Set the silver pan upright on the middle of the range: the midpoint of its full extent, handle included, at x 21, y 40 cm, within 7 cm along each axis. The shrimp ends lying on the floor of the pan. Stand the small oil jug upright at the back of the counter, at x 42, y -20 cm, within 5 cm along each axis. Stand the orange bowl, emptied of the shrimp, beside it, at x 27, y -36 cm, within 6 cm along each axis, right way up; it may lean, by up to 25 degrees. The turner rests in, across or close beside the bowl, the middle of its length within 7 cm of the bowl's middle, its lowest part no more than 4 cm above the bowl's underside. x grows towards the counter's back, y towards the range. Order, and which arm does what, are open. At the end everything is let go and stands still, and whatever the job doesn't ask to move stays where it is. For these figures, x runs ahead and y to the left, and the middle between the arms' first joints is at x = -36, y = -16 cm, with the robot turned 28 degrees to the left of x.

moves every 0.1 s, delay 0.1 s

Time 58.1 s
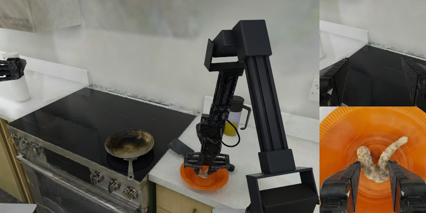C528 R539650415504587549600500492033 L403544404497504600600500503066

R501471494
R500489493
R501501492
R501502493
R500503494
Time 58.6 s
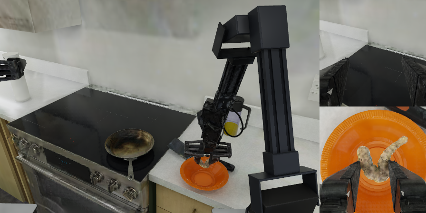C528 R539640415504587549600500491033 L403544404497504600600500503066

R500503495
R500502495
R500502497
R500502498
hold
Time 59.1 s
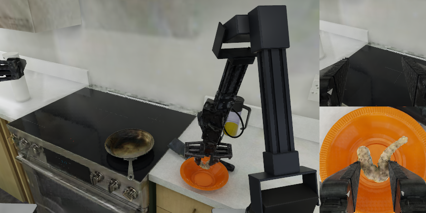C528 R539640414504588548600500491033 L403544404497504600600500503066

hold
R492500509502499500500
R484500519504497500500
R475499528506496500500
R471500533507495500500
R472500531507496500500
R470500530507496500500
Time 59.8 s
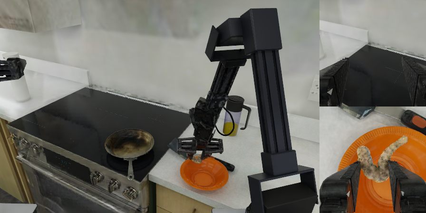C528 R532640422502584554600500496033 L403544404497504600600500503066

R468499531507496500500
R465499531507496500500
R475500522505497500500
R474499521505498500500
R469497523506497500500
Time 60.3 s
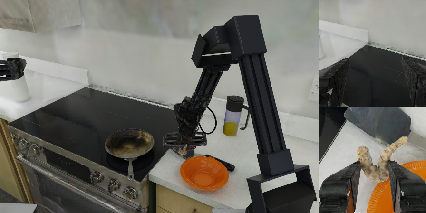C528 R520639433499579561600499502033 L403544404497504600600500503066

R464496527507497501500
R472498519506497501500
R471498517505498501500
R467497519506497501500
R460495522507497502500
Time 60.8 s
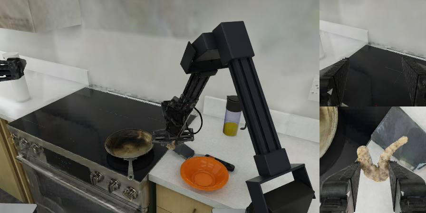C528 R509638440497575566600499506033 L403544404497504600600500503066

R469497515505497501500
R469496514505497501500
R465496516506498502500
R460496517507497502500
R467496511505497501500
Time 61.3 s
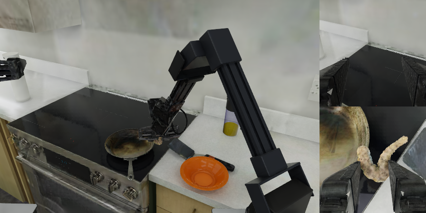C528 R496637447493569572599499511033 L403544404497504600600500503066

R466495509505497501500
R463494511505498502500
R457493512506497502500
R466495508504497502500
R468504508504498502500
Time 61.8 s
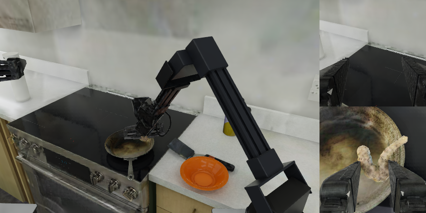C528 R482636450489565575599499515033 L403544404497504600600500503066

R467513512504498502500
R467517512505498502500
R474518509504498502500
R484518508502499502500
R492516509
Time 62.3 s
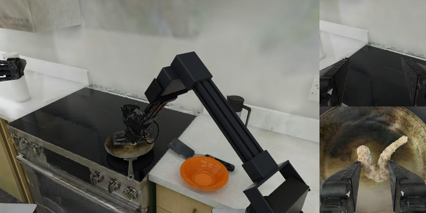C528 R472644453486562577598499518033 L403544404497504600600500503066

R494513509
R495509508
R496507508
R497505508
R497504508
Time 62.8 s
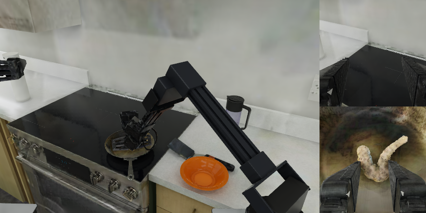C528 R470651454486562577598499519033 L403544404497504600600500503066

R498504508
R498504508
R499502509
R498499508
R499497507
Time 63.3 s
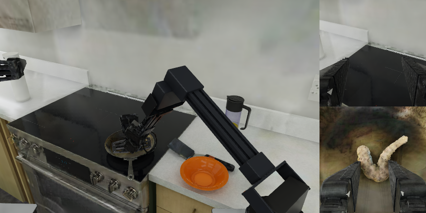C528 R470654454486562577598499519033 L403544404497504600600500503066

R499496507
R498496507
R499497506
R500498505
R501498504
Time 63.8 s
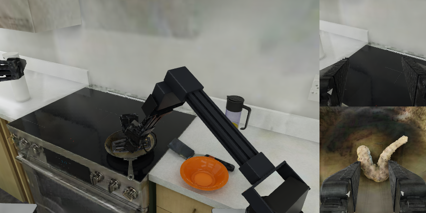C528 R470654455485562577598500519033 L403544404497504600600500503066

R500499502
hold
hold
R499498500
hold
R499498500
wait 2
R498500499
hold
R499500499500500500517
R499500499500499499517
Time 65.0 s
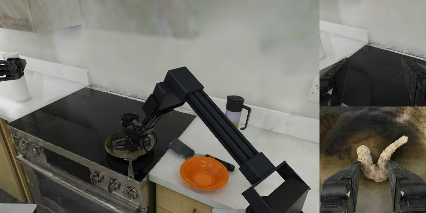C528 R470654456486561578598500518035 L403544404497504600600500503066

R500500500500499499511
hold
hold
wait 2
R500487498
R500475494
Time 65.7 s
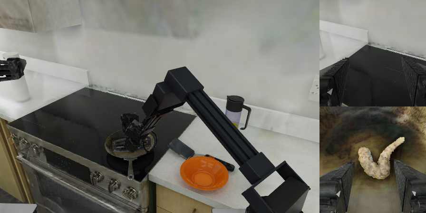C528 R470654456486561578598500518048 L403544404497504600600500503066

R503455488
R503441482501500499500
R506448473502499496500
R510461467502498492500
R515474463501497490500
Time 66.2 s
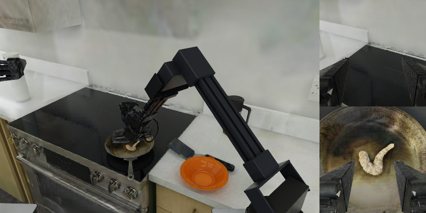C528 R473638449488562578598495519048 L403544404497504600600500503066

R511482474500498493500
R514486475500498492500
R519489470500498489500
R522488465501498487500
R515490473501498491500
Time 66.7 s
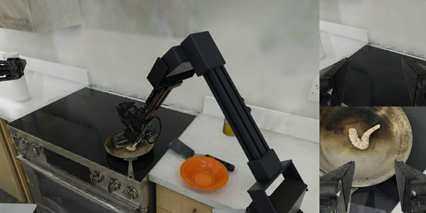C528 R479632437495563577595480523048 L403544404497504600600500503066

R517493474500498491500
R523497470499498488500
R527499466499498486500
R528500465499497485500
R529501465498496484500
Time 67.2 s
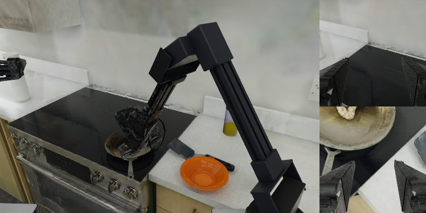C528 R487631424503564576589463527048 L403544404497504600600500503066

R529502468498497485500
R530502469498497485500
R532502468498497484500
R531502471498497485500
R531505471498497484500
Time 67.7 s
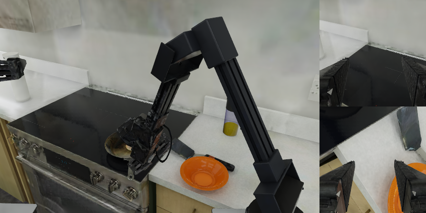C528 R499632411514565575576445534048 L403544404497504600600500503066

R534509471497497482500
R528509476497498486500
R529513476496497484500
R534518474496497481500
R529517478496497484500
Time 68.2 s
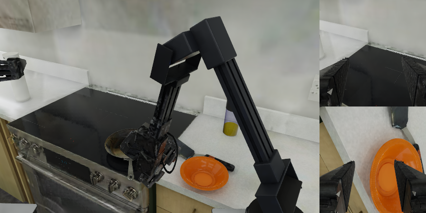C528 R509633402524564573561431540048 L403544404497504600600500503066

R530516478496497484500
R530515479495498484500
R529514479495498484500
R523511483497498488500
R522509485497498489500
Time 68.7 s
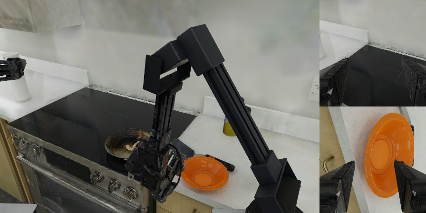C528 R517637396533562572545423546048 L403544404497504600600500503066

R522508486497499489500
R522508486497499490500
R520507487497499491500
R519506488498499492500
R518506488498499492500
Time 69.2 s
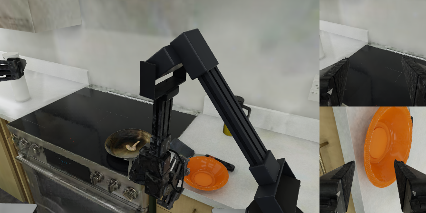C528 R521639393537560571536420548048 L403544404497504600600500503066

R518506488497499491500
R517506488497499492500
R515505490498500494500
R514505491498500495500
R513504492498500496500
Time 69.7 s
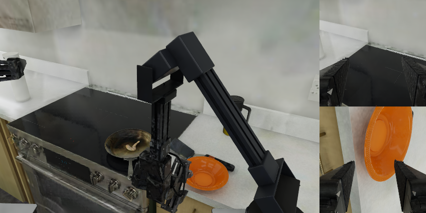C528 R523640391539559571531419550048 L403544404497504600600500503066

R512504493498500496500
R512504492498500496500
R512503492498500496500
R509502494499500497500
R504501497
R502501499
